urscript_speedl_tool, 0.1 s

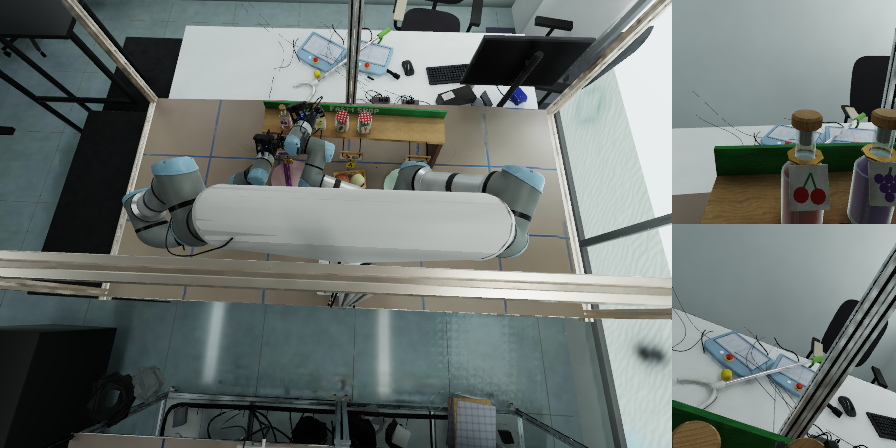R -104 1152 900, 24 39 89, 91 -41 -6, 31. L -292 1212 811, 13 32 94, 99 -1 -13, 62. Camera 1540, -1 96 29, 100 1 0

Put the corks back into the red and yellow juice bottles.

speedl(in_tool([-0.007, 0.009, 0.002, 0.09, 0.04, 0.22]), a=5) # right
rq_move(203) # right
speedl(in_tool([0.000, 0.000, 0.000, 0.00, 0.00, 0.00]), a=5) # left
rq_move(74) # left
